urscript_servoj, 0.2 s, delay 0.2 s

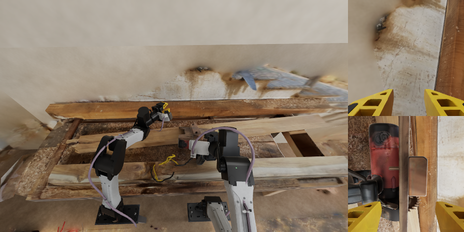R joints -3 52 71 -64 -13 -88, 241 -204 306, 70 19 -68, 70 -6 71, 55. L joints -19 117 74 41 27 67, 529 -24 233, 70 -71 -2, -30 -27 -92, 31. Camera -61 -54 871, 63 -1 -78, -3 -100 0
servoj([-0.0487, 0.9114, 1.2465, -1.1141, -0.2188, -1.5391]) # right
rq_move(105) # right
servoj([-0.3238, 2.0385, 1.2898, 0.7225, 0.4713, 1.1616]) # left
rq_move(171) # left

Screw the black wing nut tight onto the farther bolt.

halt
